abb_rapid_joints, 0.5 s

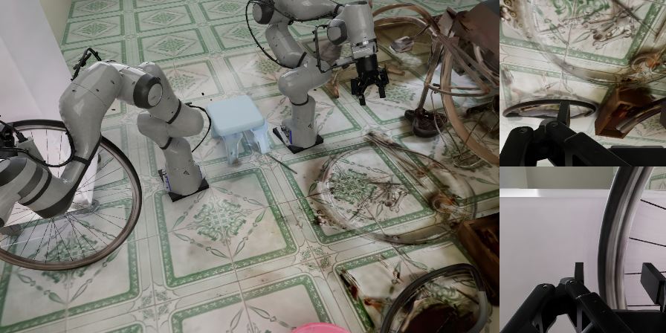R joints -31 20 -24 -90 -64 48 25, 85 -767 540, -98 20 0, 0 -1 -100, 62. L joints 3 -62 9 -160 4 126 5, 350 364 403, 47 -1 -88, -1 100 -1, 89. Camera 1171 -513 1160, -67 30 -68, 46 89 -6
T_ROB_R: MoveAbsJ [-30.9,20.1,-23.9,-90.2,-63.9,47.7,24.7], vmax, fine, tool0;
T_ROB_R: g_MoveTo 61.8;
T_ROB_L: MoveAbsJ [2.9,-62.0,8.5,-159.8,3.6,125.8,5.1], vmax, fine, tool0;
T_ROB_L: g_MoveTo 88.8;

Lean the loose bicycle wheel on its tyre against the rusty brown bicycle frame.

T_ROB_R: MoveAbsJ [-31.1,15.0,-24.6,-97.0,-64.4,49.5,26.7], vmax, fine, tool0;
T_ROB_R: g_MoveTo 61.9;
